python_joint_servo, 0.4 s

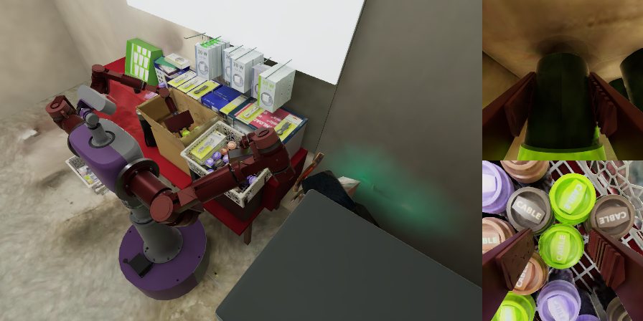R joints 27 59 -42 -99 105 39 6, 506 -254 104, 30 27 -91, 77 -63 7, 49. L joints -6 49 25 -96 -133 49 -109, 471 166 38, -15 -62 -77, 97 -23 0, 43. Camera -185 -802 1137, 50 41 -76, 63 -77 0
right.servo_j([0.480, 1.022, -0.730, -1.720, 1.832, 0.680, 0.098])
right.gripper.move(0.049)
left.servo_j([-0.112, 0.854, 0.433, -1.681, -2.325, 0.849, -1.896])
left.gripper.move(0.043)

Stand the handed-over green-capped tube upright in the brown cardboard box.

right.servo_j([0.470, 1.022, -0.728, -1.713, 1.838, 0.686, 0.078])
right.gripper.move(0.048)
left.servo_j([-0.108, 0.856, 0.434, -1.677, -2.324, 0.847, -1.895])
left.gripper.move(0.031)
